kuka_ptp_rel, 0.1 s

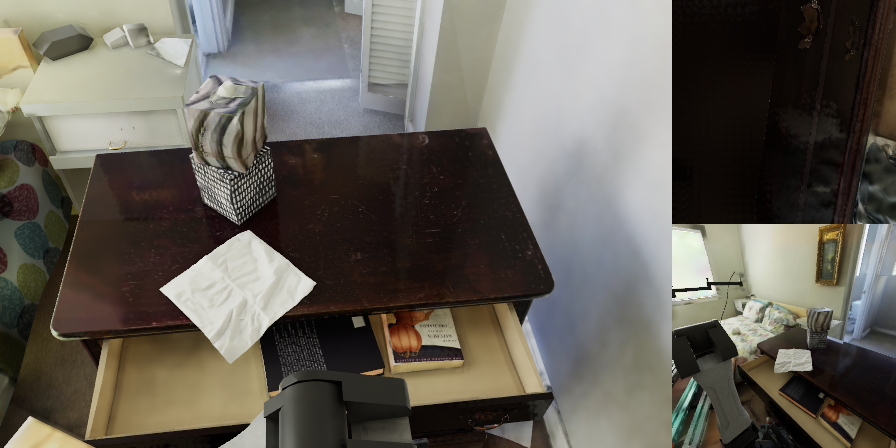R joints -63 131 49 5 -43 -1, 232 -203 -93, 68 16 -71, -57 -48 -66, 61. Camera -102 -276 860, 62 26 -74, 39 -92 0

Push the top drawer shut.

PTP_REL {A1 0.23, A2 -0.28, A3 -0.25, A4 0.42, A5 0.00, A6 0.41}
GRIP(61.0)
